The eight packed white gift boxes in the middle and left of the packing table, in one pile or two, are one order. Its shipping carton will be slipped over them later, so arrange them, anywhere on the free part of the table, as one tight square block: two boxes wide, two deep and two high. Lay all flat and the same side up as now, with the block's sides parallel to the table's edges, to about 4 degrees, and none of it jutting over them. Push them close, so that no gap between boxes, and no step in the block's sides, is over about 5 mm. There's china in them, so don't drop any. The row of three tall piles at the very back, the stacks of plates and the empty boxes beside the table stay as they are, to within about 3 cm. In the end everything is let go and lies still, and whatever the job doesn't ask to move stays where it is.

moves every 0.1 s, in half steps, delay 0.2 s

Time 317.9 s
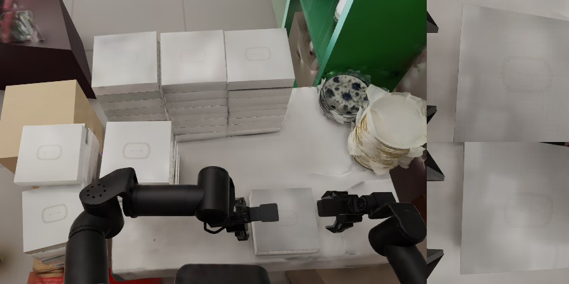C564 R591780329467593514493483598080e626717237 L529780323529594518507517402082e441711310

R500482498 L502478502e499474512
R500494498 L502490502e499476510
L496500504
L496502502
hold
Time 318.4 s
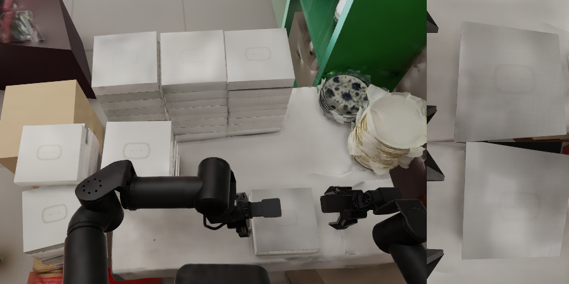C564 R591772329468593514493482598080e627715237 L529772324530594519507518402082e441706312

hold
R490496503502500500500 L486492505
R479492508 L477484508
R451482516508500501492 L451464518502500498491
R430474523512500501492 L434448523504500498491e424436504
R408468527514500503487 L412432535506498498486e406416497
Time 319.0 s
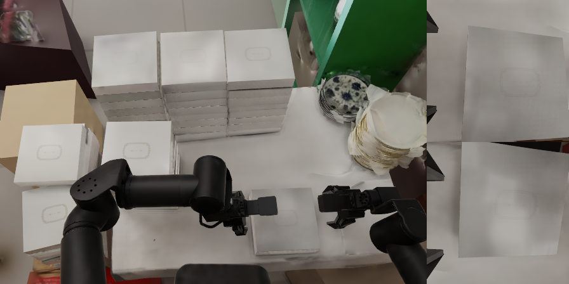C564 R588771330468593516493481598080e627716238 L525770325530594519507517402081e437704312

R398464532516500505491 L401424538506500498491
R392460532516500505486 L397422538508500497487
R392460532516500505490 L400420536508500497491
R392458532516498505487 L400420536508500497487
R392460532516500505491 L399420538508500497491
